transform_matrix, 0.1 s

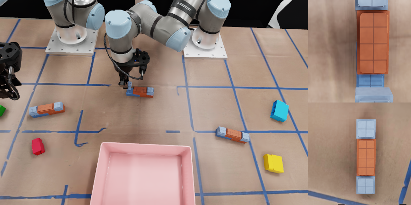R 468 -420 181, 0 0 -100, 97 24 0, 50. L 354 -57 73, 0 0 -100, 100 -8 0, 31. Camera 812 19 714, -49 6 -87, 2 100 6
right matrix: -0.240 0.971 -0.002 0.468 0.971 0.240 -0.001 -0.420 0.000 -0.002 -1.000 0.181; gripper: 0.050
left matrix: 0.084 0.996 0.005 0.354 0.996 -0.084 -0.002 -0.057 -0.001 0.005 -1.000 0.073; gripper: 0.031

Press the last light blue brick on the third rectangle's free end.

right matrix: -0.238 0.971 -0.002 0.468 0.971 0.238 -0.001 -0.420 0.000 -0.002 -1.000 0.181
left matrix: 0.082 0.997 0.002 0.354 0.997 -0.082 0.001 -0.052 0.001 0.002 -1.000 0.063; gripper: 0.000
